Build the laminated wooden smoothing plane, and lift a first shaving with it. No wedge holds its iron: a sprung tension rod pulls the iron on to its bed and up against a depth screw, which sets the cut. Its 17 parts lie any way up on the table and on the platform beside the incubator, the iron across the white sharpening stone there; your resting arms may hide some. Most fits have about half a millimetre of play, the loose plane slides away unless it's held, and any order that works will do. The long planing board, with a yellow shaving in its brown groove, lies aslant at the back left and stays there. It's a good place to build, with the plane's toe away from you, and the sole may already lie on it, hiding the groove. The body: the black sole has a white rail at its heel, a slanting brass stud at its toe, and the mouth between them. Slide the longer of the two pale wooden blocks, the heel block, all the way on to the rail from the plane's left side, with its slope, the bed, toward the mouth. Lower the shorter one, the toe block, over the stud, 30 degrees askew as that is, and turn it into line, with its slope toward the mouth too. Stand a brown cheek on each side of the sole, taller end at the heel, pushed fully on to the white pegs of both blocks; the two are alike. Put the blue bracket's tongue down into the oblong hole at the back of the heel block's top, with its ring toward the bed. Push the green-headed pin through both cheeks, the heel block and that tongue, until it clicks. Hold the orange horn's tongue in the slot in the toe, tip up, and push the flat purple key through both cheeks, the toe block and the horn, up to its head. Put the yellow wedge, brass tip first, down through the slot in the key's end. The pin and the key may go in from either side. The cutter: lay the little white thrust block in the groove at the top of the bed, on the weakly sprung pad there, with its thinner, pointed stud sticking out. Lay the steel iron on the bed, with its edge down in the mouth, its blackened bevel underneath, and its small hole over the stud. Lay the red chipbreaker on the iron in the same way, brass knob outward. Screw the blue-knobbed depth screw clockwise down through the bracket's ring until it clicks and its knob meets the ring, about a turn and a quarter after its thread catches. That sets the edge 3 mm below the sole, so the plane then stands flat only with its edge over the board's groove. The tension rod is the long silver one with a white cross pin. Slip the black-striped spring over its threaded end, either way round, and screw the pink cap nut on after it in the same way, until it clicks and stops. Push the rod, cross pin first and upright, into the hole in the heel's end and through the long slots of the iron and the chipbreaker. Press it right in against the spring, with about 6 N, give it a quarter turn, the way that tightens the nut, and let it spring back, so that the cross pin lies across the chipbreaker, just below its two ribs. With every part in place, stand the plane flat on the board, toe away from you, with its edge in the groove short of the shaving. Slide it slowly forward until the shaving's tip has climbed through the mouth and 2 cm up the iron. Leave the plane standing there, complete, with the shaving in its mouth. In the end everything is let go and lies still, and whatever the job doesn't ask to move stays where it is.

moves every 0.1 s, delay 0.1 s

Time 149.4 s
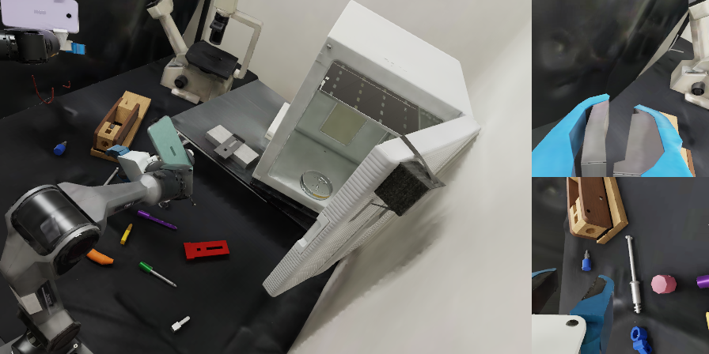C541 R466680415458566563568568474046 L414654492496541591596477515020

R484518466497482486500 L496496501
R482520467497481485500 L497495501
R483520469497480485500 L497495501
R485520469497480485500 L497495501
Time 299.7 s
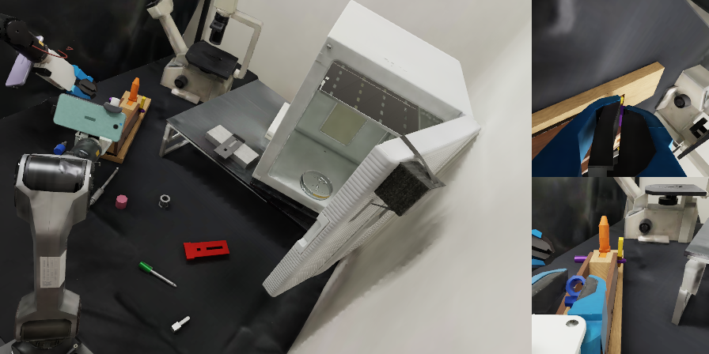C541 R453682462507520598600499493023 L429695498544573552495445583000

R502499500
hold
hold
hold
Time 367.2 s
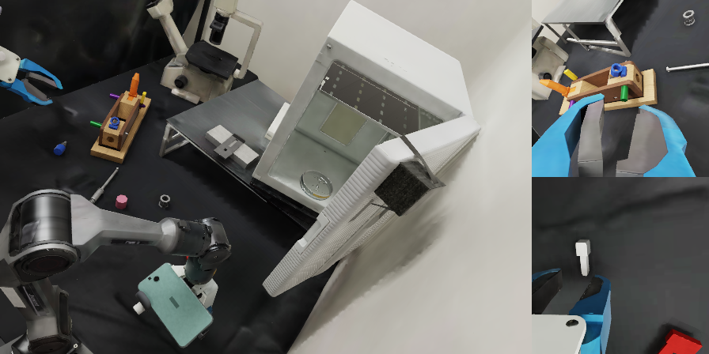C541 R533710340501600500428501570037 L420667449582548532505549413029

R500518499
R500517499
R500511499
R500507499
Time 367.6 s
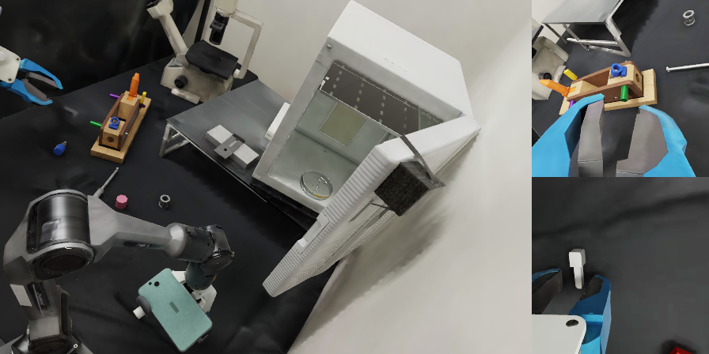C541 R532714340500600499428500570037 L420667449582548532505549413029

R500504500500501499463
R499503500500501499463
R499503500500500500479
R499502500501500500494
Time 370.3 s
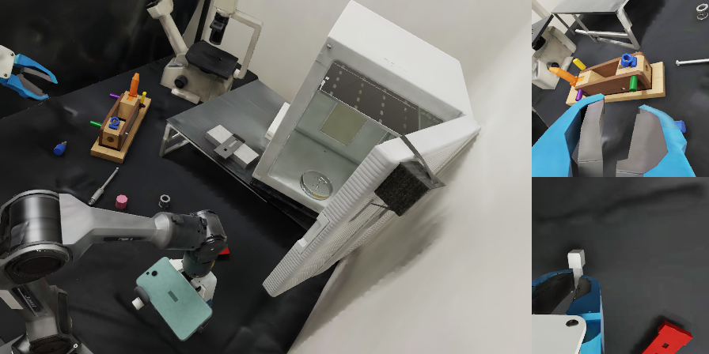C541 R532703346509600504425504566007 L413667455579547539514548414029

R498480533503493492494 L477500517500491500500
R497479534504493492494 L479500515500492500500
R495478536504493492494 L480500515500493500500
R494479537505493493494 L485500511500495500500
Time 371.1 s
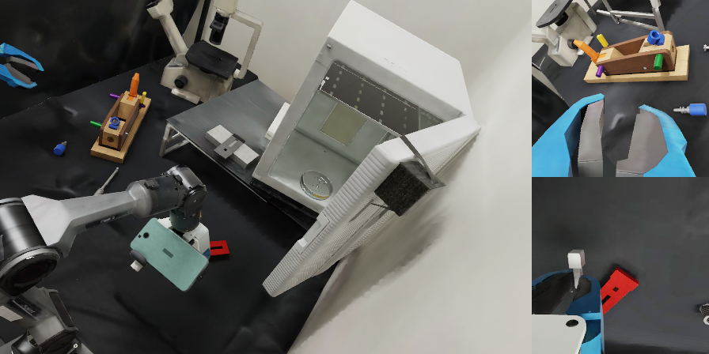C541 R528690369520597516416509554007 L404667461574547548524548415029

R500487544505494495494
R499491545504494496494
R498492546504494496494
R497492547504493496494
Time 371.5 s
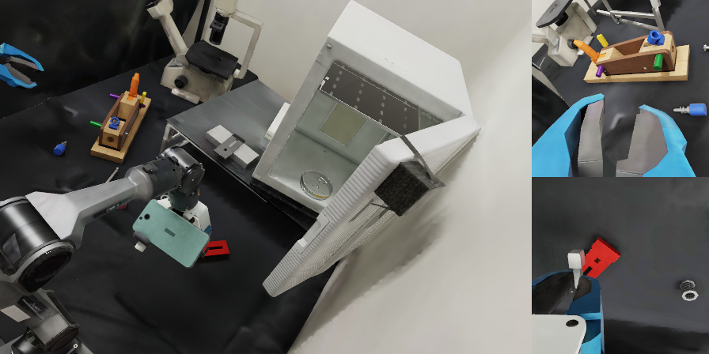C541 R526686383522595522413509548007 L404667461574547548524548415029

R494493547505494496494
R492493547505494496494
R491493547505494496494
R489493546505494497494
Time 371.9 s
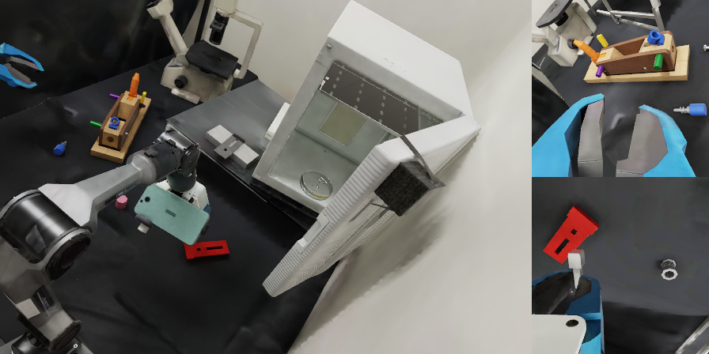C541 R522684397523593528410509542007 L404667461574547548524548415029

R486493546505494497494
R484493546506494497494
R482494545506494497494
R481494544506494498494
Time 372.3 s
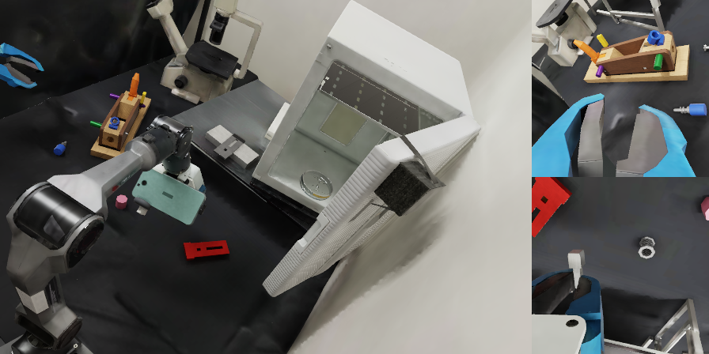C541 R516682410522591534407509536007 L404667461574547548524548415029

R480494543505494498494
R478494543505494498494
R475494542506494498494
R474494541506494498494
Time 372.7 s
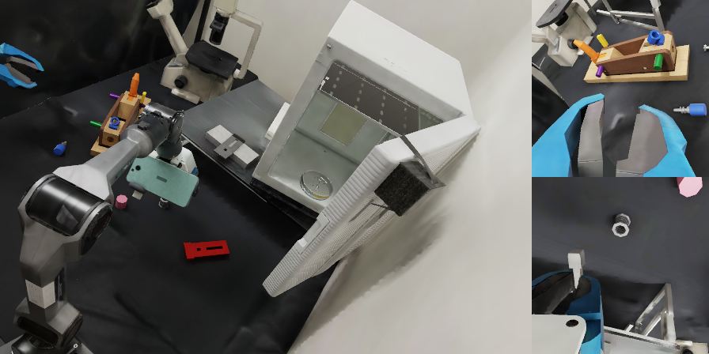C541 R509680422520590540405508530007 L404667461574547548524548415029

R472494540506494499494
R471494539506494499494
R470495538506494499494
R469495538506494499494
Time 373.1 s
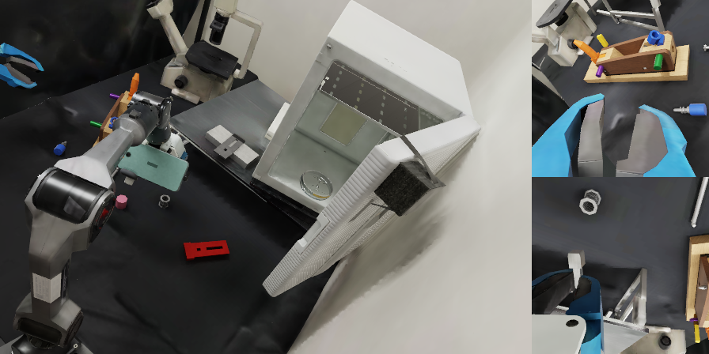C541 R499679433517588545403506524007 L404667461574547548524548415029

R469494539506494499494
R470494539506495499494
R472494540506495499494
R473494542505496499494
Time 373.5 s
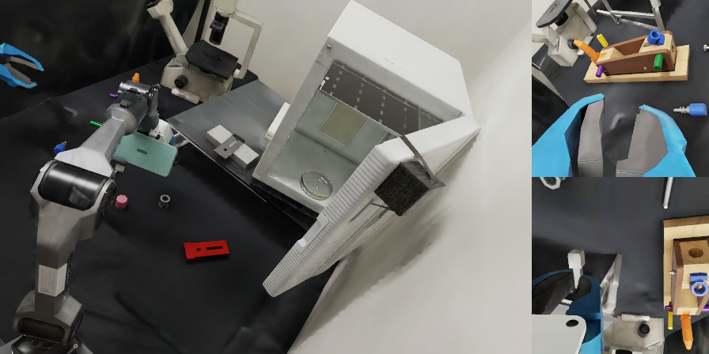C541 R489677444514585550402505519007 L404667461574547548524548415029

R474494543505496500494
R474496542505496500494
R473499539504496500494
R472501538503496500494
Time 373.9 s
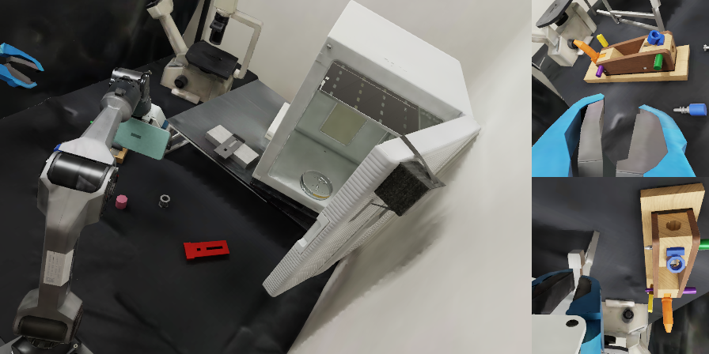C541 R481676458511583555401503515007 L404667461574547548524548415029

R470503537503496500494
R469503535503496500494
R468504534503496501494
R466505533504496501494
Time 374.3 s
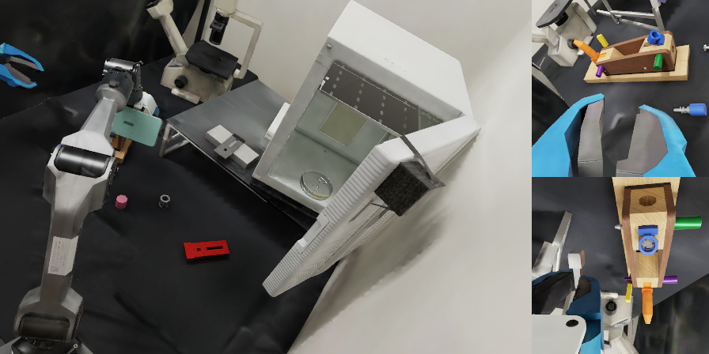C541 R472676470507581558401502510007 L404667461574547548524548415029

R465506531504496501494
R464507529504496501494
R473505521503497500494
R476505516502496499494
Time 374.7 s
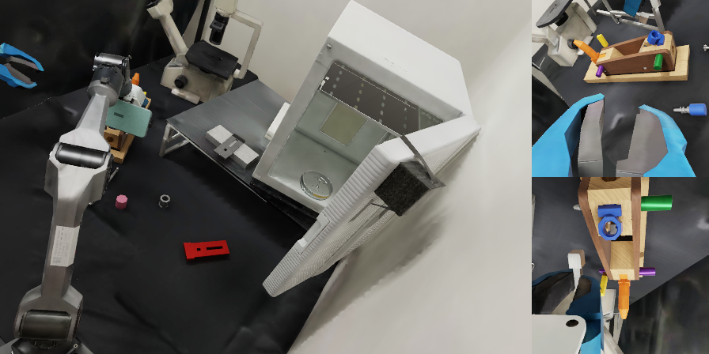C541 R461679479504579561400500506007 L404667461574547548524548415029

R478506513502495498494
R479506513502495497494
R482505511502495497494
R484505508502492494494
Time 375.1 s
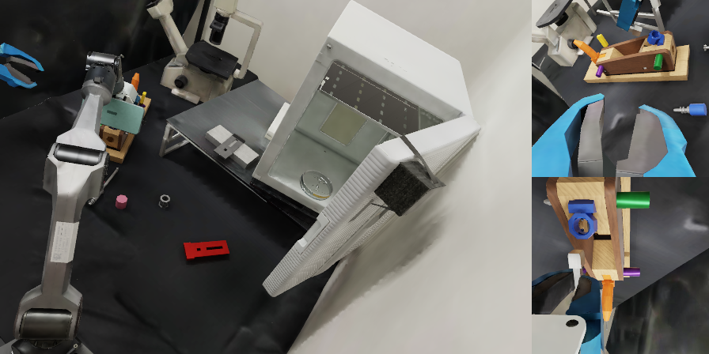C541 R456681481502579562400501502007 L404667461574547548524548415029

R487506504502490492494
R490505503502489491494
R492503502503489491494
R493500501503489490494
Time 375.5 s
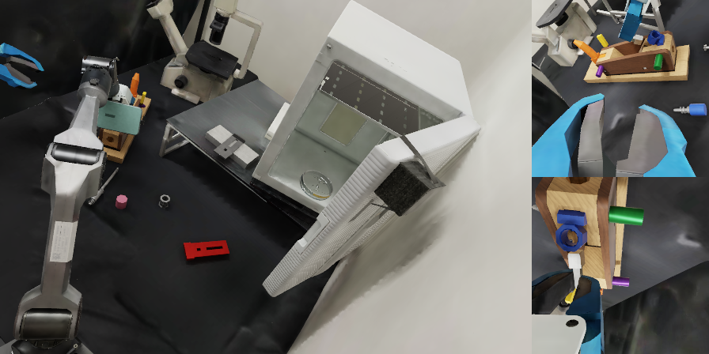C541 R453685481501580560401508492007 L404667461574547548524548415029

R493498501504489490494
R492497501503490491494
R492497501503491492494
R494497502503494495494
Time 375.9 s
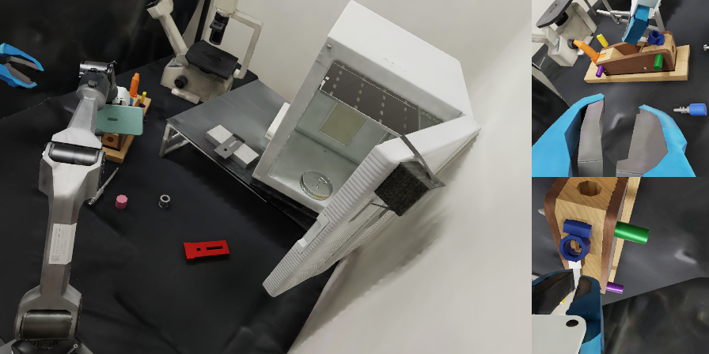C541 R453686480502579561403516482007 L404667461574547548524548415029

R495497502503497497494
R496497503502498498494
R496497503
R496497503
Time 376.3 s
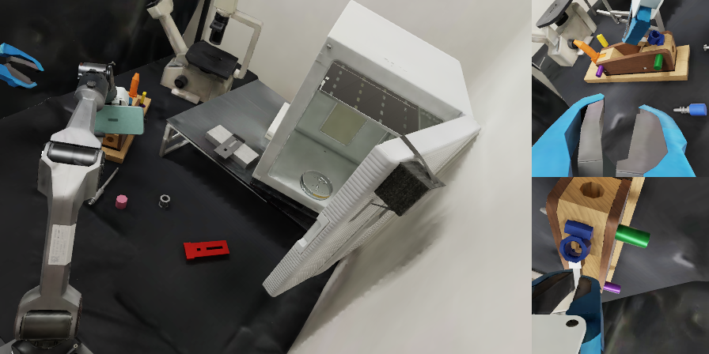C541 R452686480502579562404518480007 L404667461574547548524548415029

R496497503
R496497503
R497497503
R498497503
R499498502
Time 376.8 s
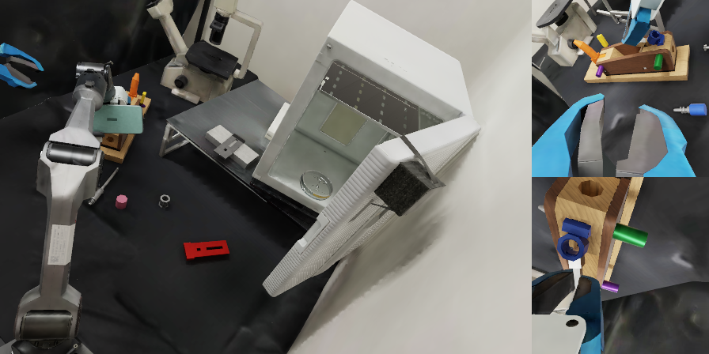C541 R451685480502578562404519479007 L404667461574547548524548415029

hold
hold
hold
hold
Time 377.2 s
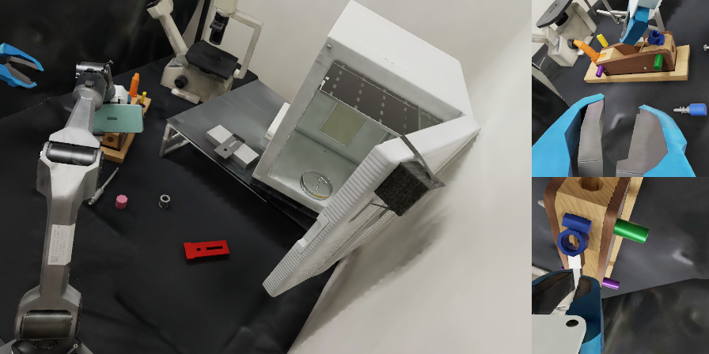C541 R451685481502578563404519479007 L404667461574547548524548415029

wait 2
R500502498
R500503497
R500503496
R499501496
R498498496501500500494
R498498497
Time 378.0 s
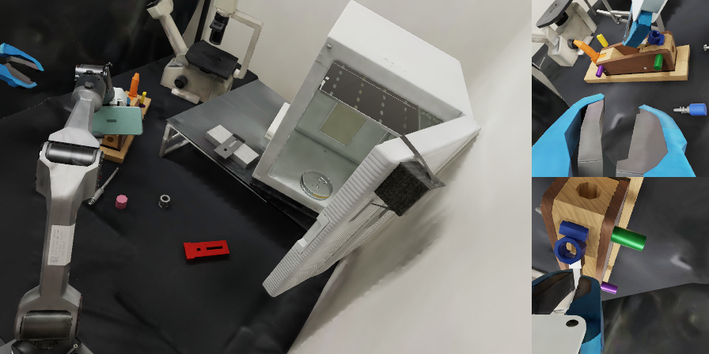C541 R451687480502578563404520478007 L404667461574547548524548415029

R497498497
R498498498501503503494
R498498498501505505494
R500498497500507508494
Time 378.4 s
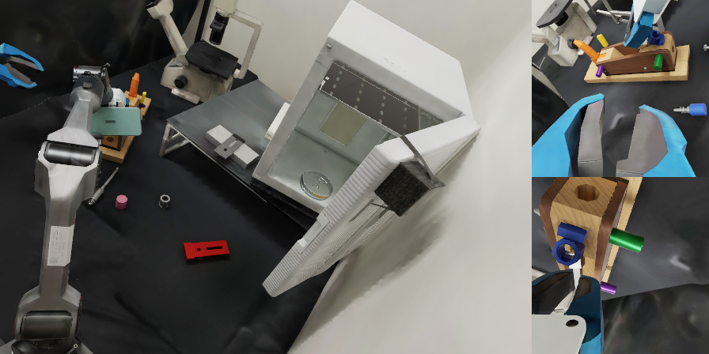C541 R451687479502577563404519480007 L404667461574547548524548415029

R501499497500509509494
R502499497500510510494
R502499496500511511494
R503500496500510510494
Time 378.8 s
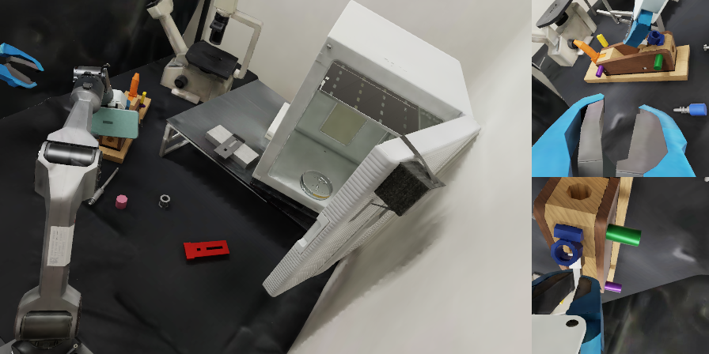C541 R452687479503577564401512490007 L404667461574547548524548415029

R503501495500509510494
R502502495500507508494
R501503494500506507494
R500503494499505506494
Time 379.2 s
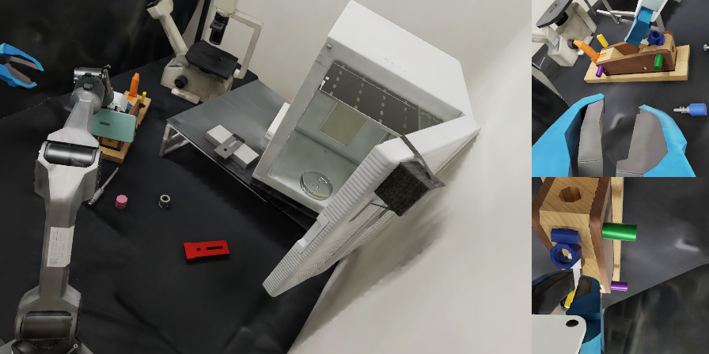C541 R453687478502577564400505498007 L404667461574547548524548415029

R500504494499504505494
R500503495500503504494
R500504495500503504494
R499502496500502504494
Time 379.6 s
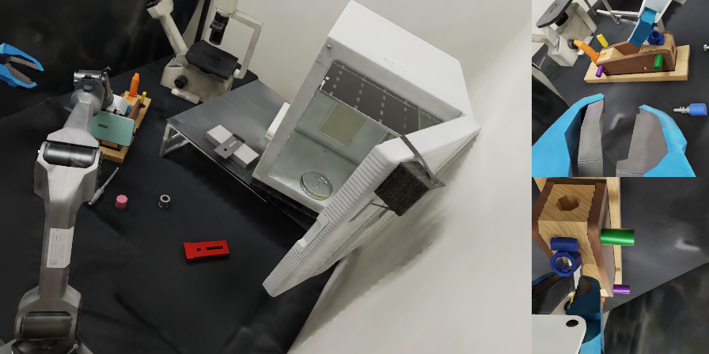C541 R453689477502577564400502501007 L404667461574547548524548415029

R499502497500501503494
R499501497
R499501498
R499501498
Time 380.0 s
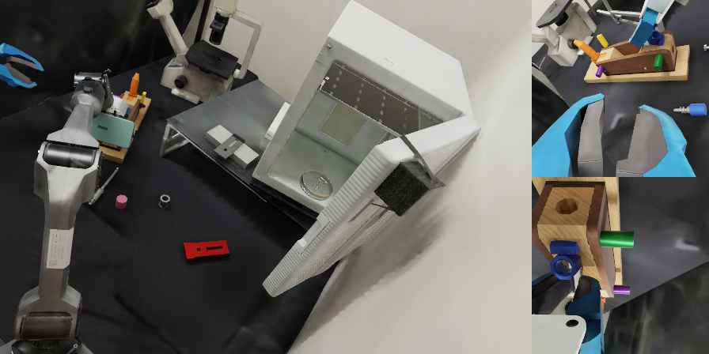C541 R453689477502577564400502501007 L404667461574547548524548415029

R499500498
R499501498
R499501498
R499500498
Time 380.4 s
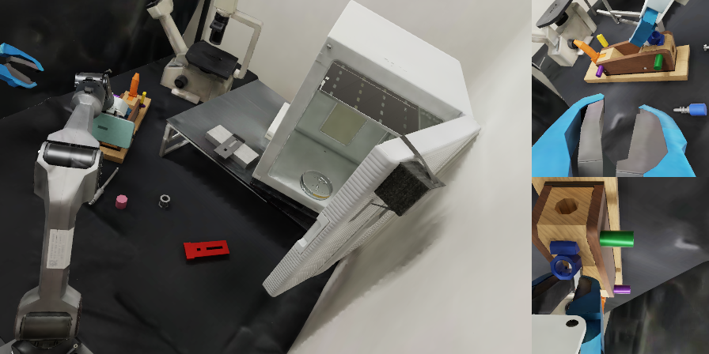C541 R453689477501577564400500502007 L404667461574547548524548415029

R499500498
hold
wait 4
R501501499499500500516
R501501499499500500516
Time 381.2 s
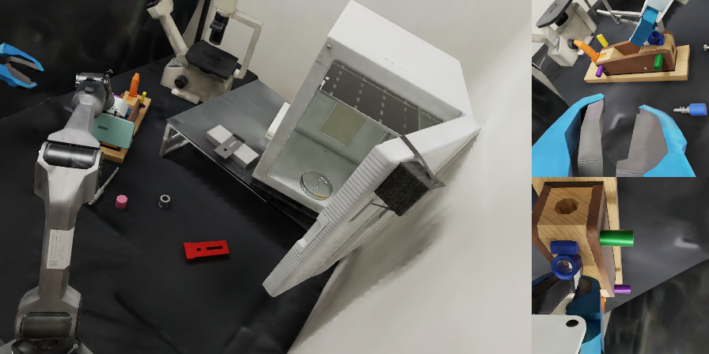C541 R453689476501577564400499502010 L404667461574547548524548415029

R501501499499500499511
R501498502
R501497503
R501497503
